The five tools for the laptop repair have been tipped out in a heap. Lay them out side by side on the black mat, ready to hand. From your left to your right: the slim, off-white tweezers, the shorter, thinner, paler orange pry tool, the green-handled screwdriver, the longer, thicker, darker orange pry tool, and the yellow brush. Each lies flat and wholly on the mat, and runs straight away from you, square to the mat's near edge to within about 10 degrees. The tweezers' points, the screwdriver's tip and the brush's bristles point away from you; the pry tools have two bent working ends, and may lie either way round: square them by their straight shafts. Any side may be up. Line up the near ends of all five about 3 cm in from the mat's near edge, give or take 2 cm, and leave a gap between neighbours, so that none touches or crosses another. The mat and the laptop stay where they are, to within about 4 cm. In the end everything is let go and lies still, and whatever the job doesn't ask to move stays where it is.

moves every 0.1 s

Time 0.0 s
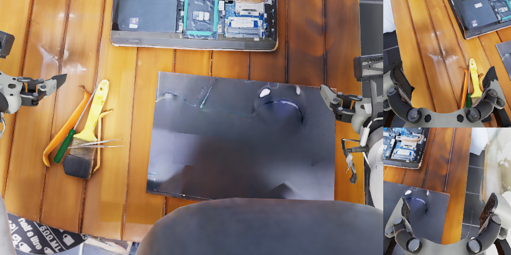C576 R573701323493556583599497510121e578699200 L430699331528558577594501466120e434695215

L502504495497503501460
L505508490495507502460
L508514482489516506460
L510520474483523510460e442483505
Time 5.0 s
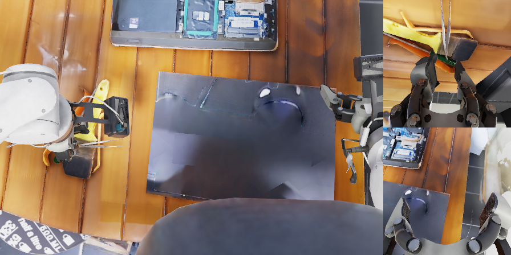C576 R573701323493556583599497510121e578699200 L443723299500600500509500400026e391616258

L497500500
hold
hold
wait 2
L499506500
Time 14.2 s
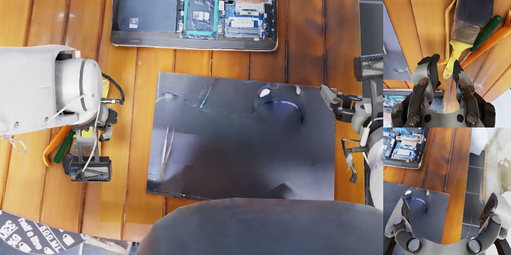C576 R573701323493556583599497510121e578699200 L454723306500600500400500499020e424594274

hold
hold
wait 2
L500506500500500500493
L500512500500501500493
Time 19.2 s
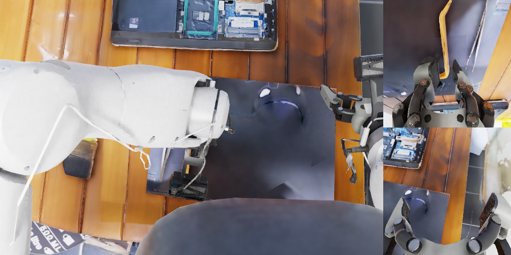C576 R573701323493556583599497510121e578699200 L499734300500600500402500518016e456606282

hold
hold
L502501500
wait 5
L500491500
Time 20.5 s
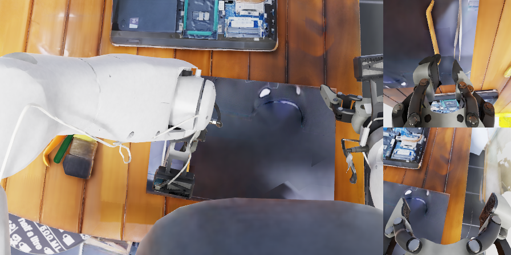C576 R573701323493556583599497510121e578699200 L491723302501600500402501521019e449597279

L437488514501502500512
L431496513500501501508
L432498514500502501500
L434500513
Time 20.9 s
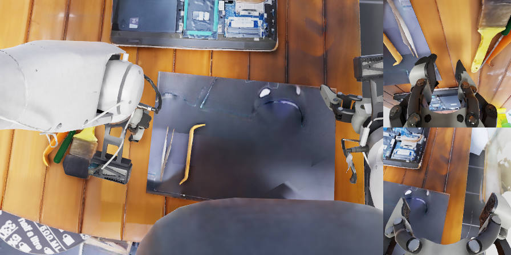C576 R573701323493556583599497510121e578699200 L466721308501600500403501526029e437591276

L436501512500501501500
L454502508
L470503507
L487502503
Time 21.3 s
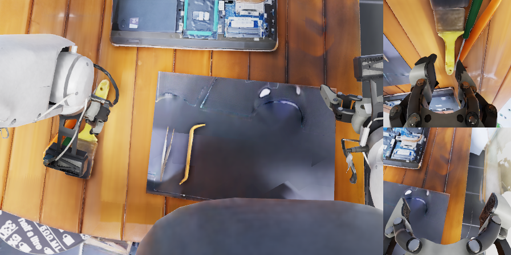C576 R573701323493556583599497510121e578699200 L450722311500600501404500527029e430591275

L494501500
hold
hold
L499507499
L498514499
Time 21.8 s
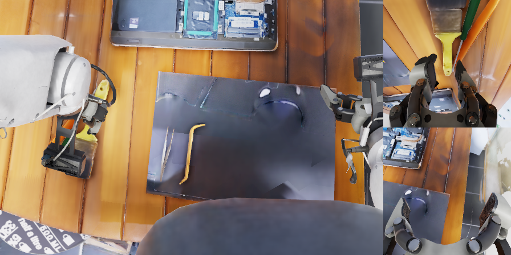C576 R573701323493556583599497510121e578699200 L449724311500600501403500526029e430592275

L498525500
L498532500
L499526498
L499517498
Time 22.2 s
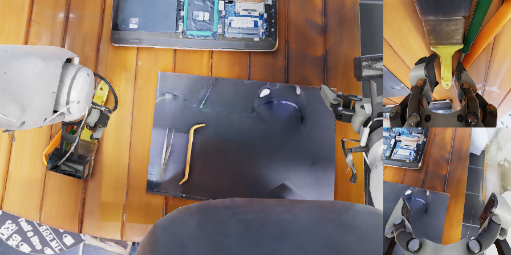C576 R573701323493556583599497510121e578699200 L448734311500600500403500526029e431599279

L500509501
L501507500
L500504500499501500471
L499502499499501500471
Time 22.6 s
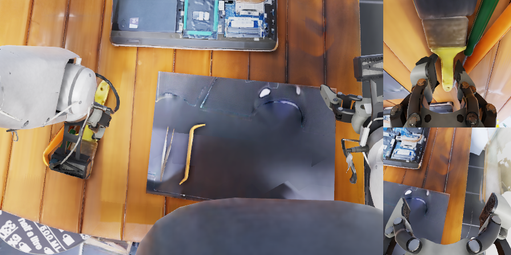C576 R573701323493556583599497510121e578699200 L449736311501600500404501527026e431601279

L498502499500500501474
L498502499500500501475
L498502499500500501475
L498495499
L498488499
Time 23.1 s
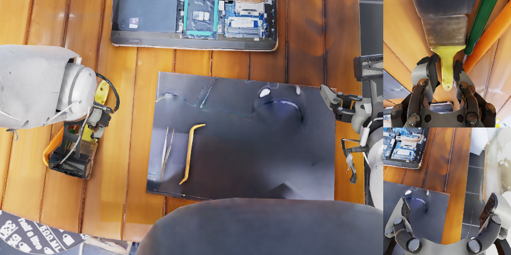C576 R573701323493556583599497510121e578699200 L449735311500600500404500527020e431600279

L498475498500500500477
L499466500500499500483
L499470502500499500483
L500478502501500500483
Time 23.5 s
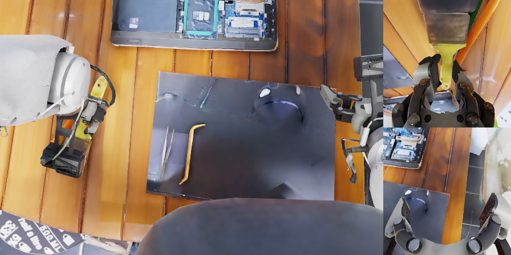C576 R573701323493556583599497510121e578699200 L448725311500600500404500527017e431593276

L500489500
L500495499
hold
hold
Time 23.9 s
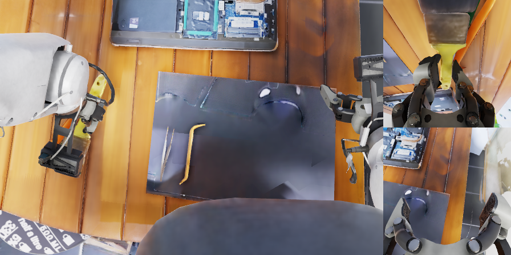C576 R573701323493556583599497510121e578699200 L448722311500600500404500527017e430590274

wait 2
L506498499499495500490
L513497498500491500490
L531497497501482500490
L543498494500474501490
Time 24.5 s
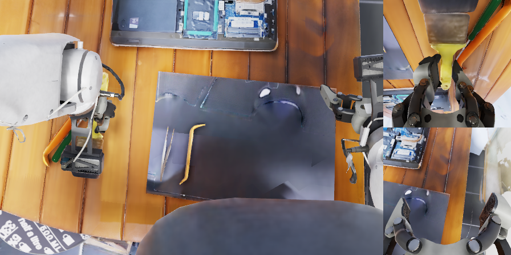C576 R573701323493556583599497510121e578699200 L455721310499600500400499505017e432591275

L551500492499469500490
L551501492500465500490
L549501493500464500490
L547501492500465500490
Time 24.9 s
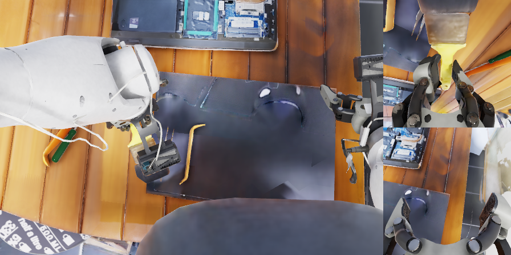C576 R573701323493556583599497510121e578699200 L474721307498600500411498454017e438595278

L543501494500464500490
L542501493499464500490
L540500494499464500490
L539500495500464501490
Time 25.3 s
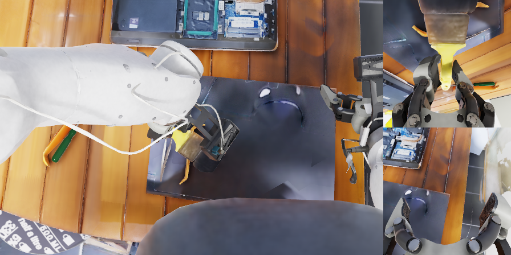C576 R573701323493556583599497510121e578699200 L489721305499600498443497418017e446598280

L538501495499464501490
L538501494499464501490
L538501494499464500490
L539500493499464500490
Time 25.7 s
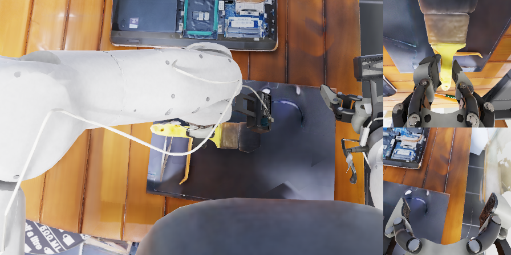C576 R573701323493556583599497510121e578699200 L506721303500600496502496400017e457601280

L539501493499464500490
L540501493499464500490
L541501492499464500490
L542500492499464499490
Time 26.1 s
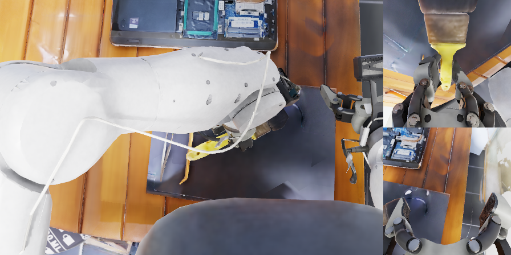C576 R573701323493556583599497510121e578699200 L521721301502600496555496416017e464607280

L544501491498464498490e513525502
L545501491498464499490e513529501
L550504488498463498490
L554507487499463498490
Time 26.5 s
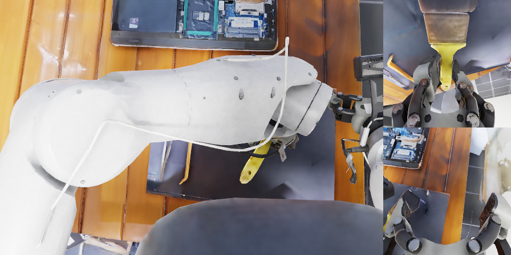C576 R573701323493556583599497510121e578699200 L538722299504600498591495458017e470618280

L544519489499469498490
L535529490498474498490
L517529493498486499490
L508522494498496499490
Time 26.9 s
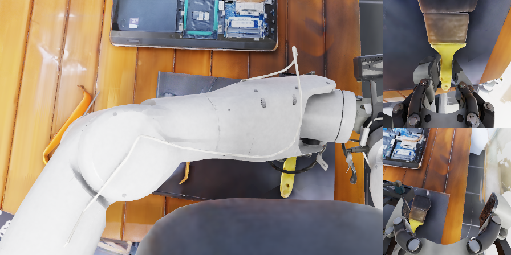C576 R573701323493556583599497510121e578699200 L549731296507600498599493486017e478631277

L501514499
L501510499
L501505499500501500514
L501502499500501500514
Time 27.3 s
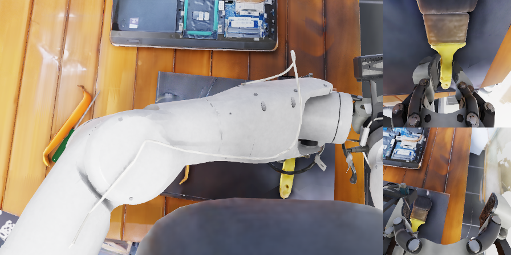C576 R573701323493556583599497510121e578699200 L549734296507600498599493486023e478634276

L500502499500500500512
hold
L501501498
hold
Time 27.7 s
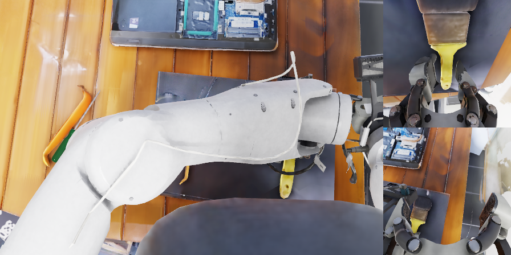C576 R573701323493556583599497510121e578699200 L550734296507600498599493486029e478633276

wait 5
L500491500
L500483500
L485470502501501500500
L469463502501503500500
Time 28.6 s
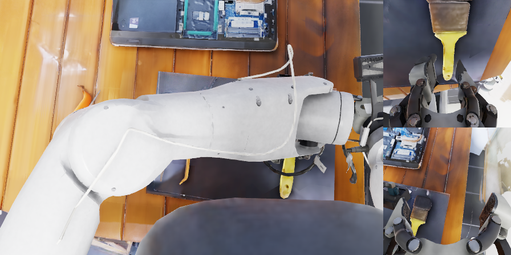C576 R573701323493556583599497510121e578699200 L546727295506600498599493485029e473628278

L451472504501504501495
L440485503501504501495e453462512
L434495501500504501500e454463507
L431498503501504502500
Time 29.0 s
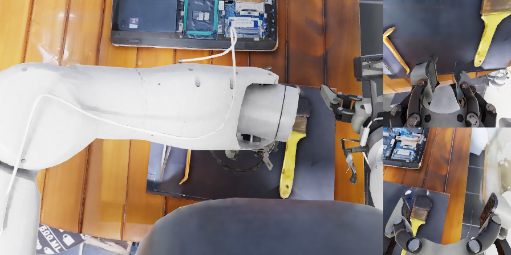C576 R573701323493556583599497510121e578699200 L523721295506600498598494479025e455614283

L431499502501504502500
L432499500501505502500
L433499500501505502500e460473492
L433499500500505502500e462474489
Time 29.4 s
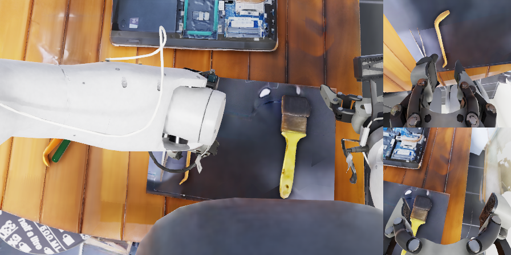C576 R573701323493556583599497510121e578699200 L497721295504600498596496472025e437606281

L431498502501505502500
L432499500501504501500
L433499499501504501500
L433499499500504502500
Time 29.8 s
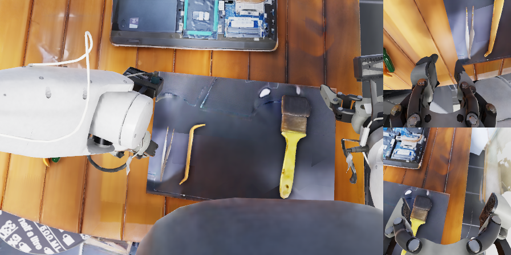C576 R573701323493556583599497510121e578699200 L470721295502600499593498464025e421598275

L433499499500503502500
L433499499500503501500
L435500499500503501500
L438500499501502501500
